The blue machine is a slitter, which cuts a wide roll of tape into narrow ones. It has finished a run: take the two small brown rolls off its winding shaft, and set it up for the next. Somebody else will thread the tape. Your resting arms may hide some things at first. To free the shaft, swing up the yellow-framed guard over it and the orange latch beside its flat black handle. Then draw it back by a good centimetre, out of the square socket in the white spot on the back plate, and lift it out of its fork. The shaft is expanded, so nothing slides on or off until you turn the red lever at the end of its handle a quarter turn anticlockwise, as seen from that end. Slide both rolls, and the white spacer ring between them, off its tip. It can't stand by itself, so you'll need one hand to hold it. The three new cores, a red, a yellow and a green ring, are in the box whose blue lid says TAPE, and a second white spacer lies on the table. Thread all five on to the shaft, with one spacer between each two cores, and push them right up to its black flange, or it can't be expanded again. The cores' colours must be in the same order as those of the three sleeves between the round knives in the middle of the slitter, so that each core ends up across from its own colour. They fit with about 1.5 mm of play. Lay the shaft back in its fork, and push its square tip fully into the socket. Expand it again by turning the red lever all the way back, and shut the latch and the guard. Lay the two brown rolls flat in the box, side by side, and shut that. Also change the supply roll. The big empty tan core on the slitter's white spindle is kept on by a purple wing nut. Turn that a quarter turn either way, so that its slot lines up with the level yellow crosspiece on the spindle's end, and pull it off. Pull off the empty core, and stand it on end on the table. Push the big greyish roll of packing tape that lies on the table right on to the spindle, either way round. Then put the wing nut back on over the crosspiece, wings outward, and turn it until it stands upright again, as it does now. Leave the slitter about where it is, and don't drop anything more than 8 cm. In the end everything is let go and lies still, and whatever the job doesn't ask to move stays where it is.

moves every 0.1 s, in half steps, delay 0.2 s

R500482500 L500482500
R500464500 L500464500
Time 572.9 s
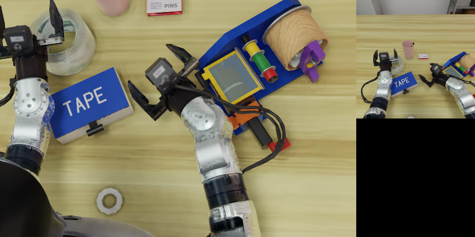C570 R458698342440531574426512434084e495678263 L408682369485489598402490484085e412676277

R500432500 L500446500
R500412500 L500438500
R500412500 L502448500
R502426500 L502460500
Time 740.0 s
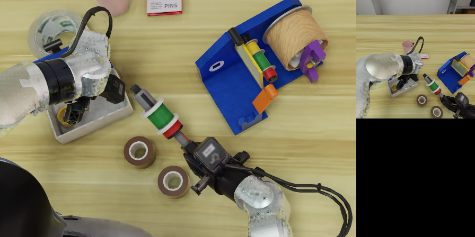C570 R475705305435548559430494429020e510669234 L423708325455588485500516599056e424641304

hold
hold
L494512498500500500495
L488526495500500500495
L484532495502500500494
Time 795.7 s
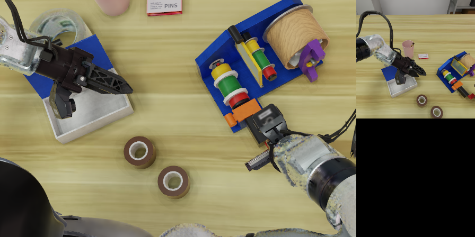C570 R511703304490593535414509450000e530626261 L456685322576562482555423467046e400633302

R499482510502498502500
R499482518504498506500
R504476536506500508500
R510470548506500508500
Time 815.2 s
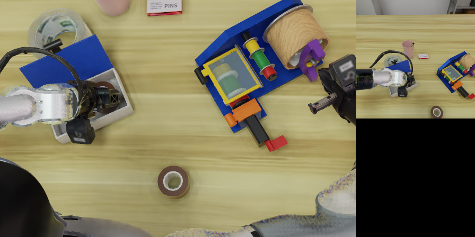C570 R529699335461551576411500455000e526648269 L437714333516590539598489485058e395644298

L502466502
L502468500
L502472500
L504478500
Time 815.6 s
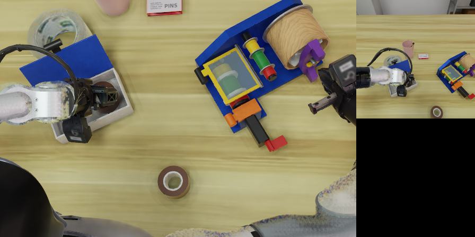C570 R529699335461551576411500455000e526648269 L436710333516591539598490484058e394642298

L508480498498500500500
L516484491494500500500
L521486485492500502500
L537488470486502505500
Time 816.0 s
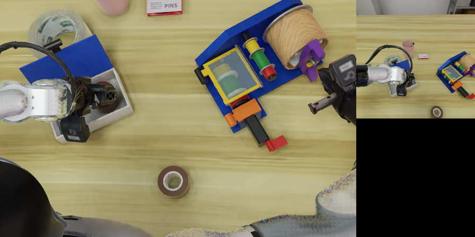C570 R529699335461551576411500455000e526648269 L437707332515591539598490484058e393640298

L544486460482502509500
L553488449476502509500
L553490443475502511500
L549492447477502511500
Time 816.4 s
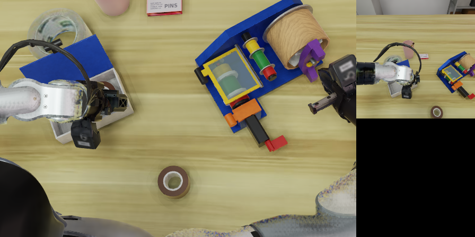C570 R529699335461551576411500455000e526648269 L443706326512595530598493483058e398640301

L547496447477500511500
L547498447477500511500
L551500443475500511500
L532496464484498507500
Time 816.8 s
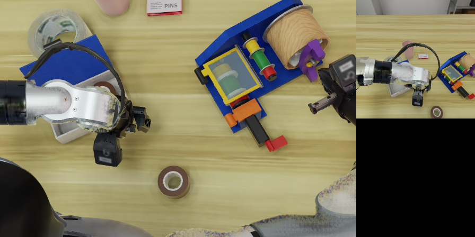C570 R529699335461551576411500455000e526648269 L452706315505599516598498480058e408641304

L532498462484496509500
L536502458484498509500
L542504452480500509500
L530502464484498507500
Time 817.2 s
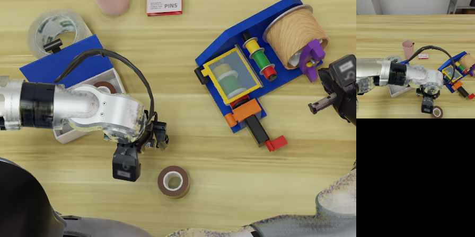C570 R529699335461551576411500455000e526648269 L459706306499600504598502479058e416643304

L525502471488498507500e538490496
L521502475490498505500e534486496
L515506477492498506500
L509508480492496504500
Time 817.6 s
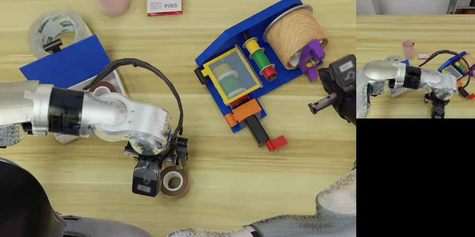C570 R529699335461551576411500455000e526648269 L465707299495600496597504478058e424644303

L509504486494498504500
L509504488494498502500
L507504486494498504500
L507504484494500504500e520490497
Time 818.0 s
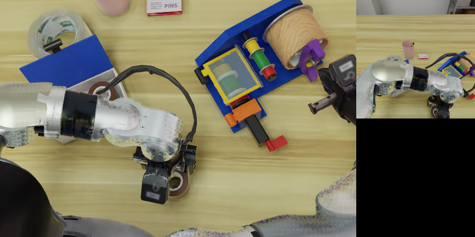C570 R529699335461551576411500455000e526648269 L467708296493599493597506478058e429644302

L505504486494500502500e518486497
L504502492
L500502496
hold
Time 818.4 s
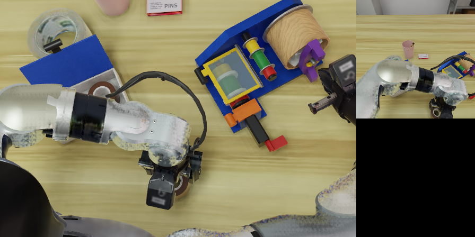C570 R529699335461551576411500455000e526648269 L468709293491599491597507477058e431643302

hold
hold
hold
hold
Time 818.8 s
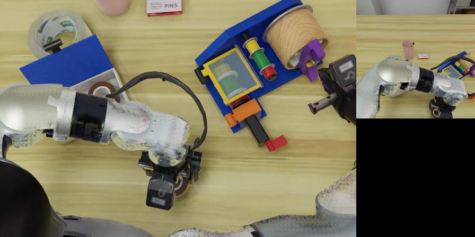C570 R529699335461551576411500455000e526648269 L468709293491599490597507478058e432643302

hold
L500510498500500502512
L498520496500500502512
L496526498500498500507
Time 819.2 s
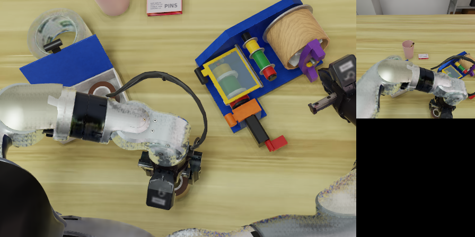C570 R529699335461551576411500455000e526648269 L468709293490599490597507478063e432643302

L494526498
L496522500
L496520500
L496520500
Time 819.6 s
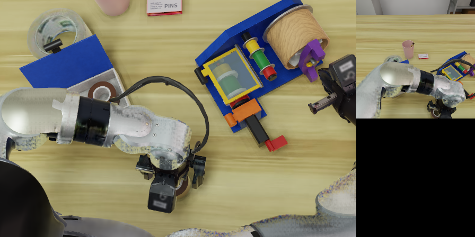C570 R529699335461551576411500455000e526648269 L468712292490599488597507479069e432645301

L496520500
L498518500
L498512502
L498506502
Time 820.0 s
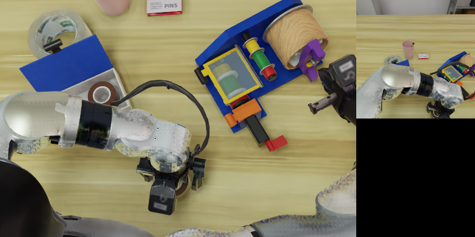C570 R529699335461551576411500455000e526648269 L467715292491599489598507479069e432646300

L498504500
L498504500
L498504500
hold
hold
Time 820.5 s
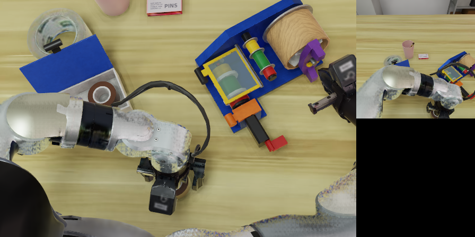C570 R529699335461551576411500455000e526648269 L467716292491599489598507479069e432647300

L500502500500502502495
L500500500500500502495
L498500500500500500490
L500500498498500500490
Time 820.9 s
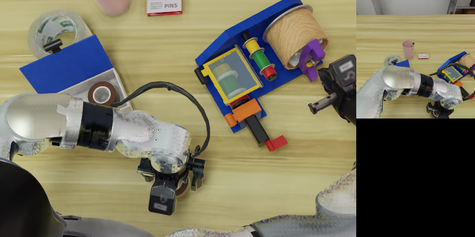C570 R529699335461551576411500455000e526648269 L467716292490599489597507479067e432647300

L500500500498500500490
L500500502500500500490
L500500498500500500490
L500500498500500500490
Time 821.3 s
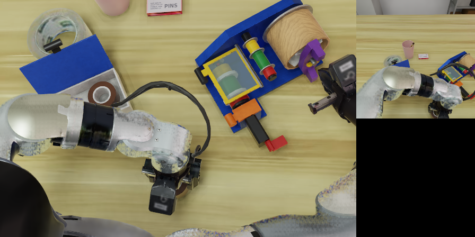C570 R529699335461551576411500455000e526648269 L467717292490599489597507479054e433647300

L500500500500500500495
L500500500500500500495
L500500500500500500495
L500500500500500500505
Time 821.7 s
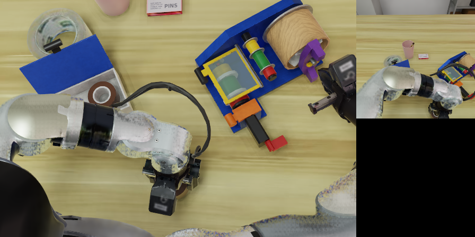C570 R529699335461551576411500455000e526648269 L467717292490599489597507478053e433647300

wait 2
L502492502
L502484502
L502478504
L504476502
L506476502
L504478502
